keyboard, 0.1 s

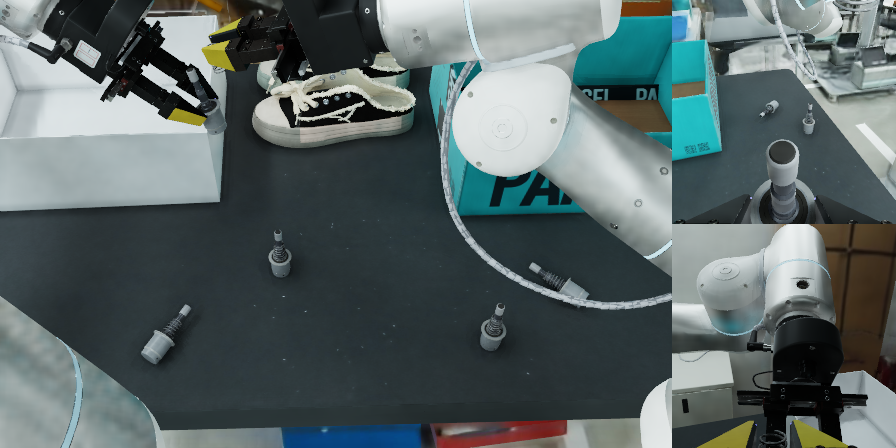R -119 444 621, -92 34 21, 22 0 97, 15. L -155 553 660, 80 56 -21, -25 0 -97, 31. Camera 813, 0 75 66, 100 -1 0

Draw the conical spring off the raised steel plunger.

R> x4 L> a14 f5 w24 i1 e1 j2 x31
